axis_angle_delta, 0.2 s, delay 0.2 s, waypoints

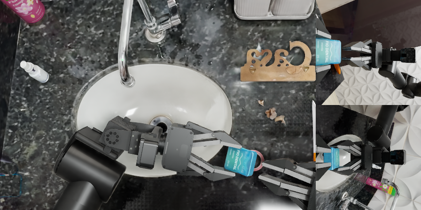R 220 -76 117, 31 91 -28, 93 -24 27, 17. L 244 -10 96, -18 -97 -14, -94 21 -26, 45. Camera 174 -5 859, 21 17 -96, 4 -99 -16

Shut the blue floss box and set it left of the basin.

right position: -1.4 -2.7 -2.1; rotation: -0.28 0.96 -0.10 6.3; gripper: 4.2
left position: 2.1 7.7 -1.4; rotation: -0.07 0.38 0.92 25.6; gripper: 3.4
